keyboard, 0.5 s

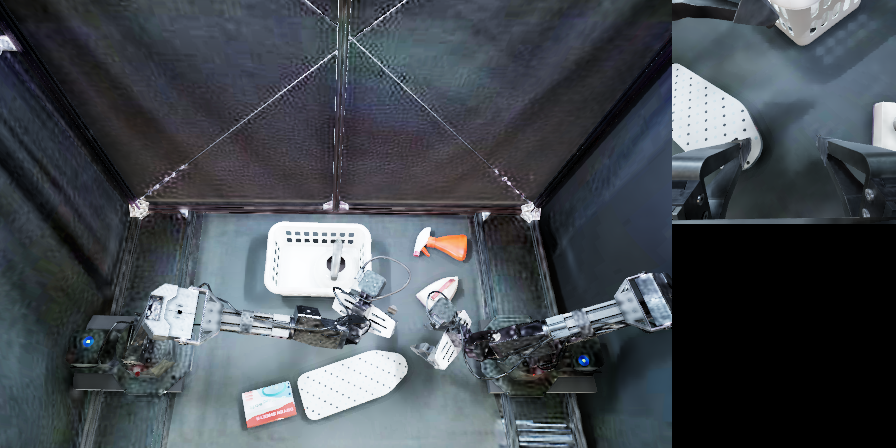R 234 1145 269, -61 75 25, 59 21 78, 62. L 129 1092 341, 49 68 54, -84 19 52, 62. Camera 1242, 2 89 45, 100 -2 0

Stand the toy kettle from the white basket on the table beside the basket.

L> a34 r24 w40 k15 q7 j10
